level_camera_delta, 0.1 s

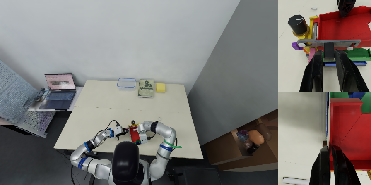R -4 899 314, -5 98 21, -97 1 -26, 2. L -116 884 314, 82 48 32, 27 17 -95, 14. Camera 1021, -2 79 62, 100 2 0

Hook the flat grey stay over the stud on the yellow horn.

R500500500500500500498 L500504500513501504486
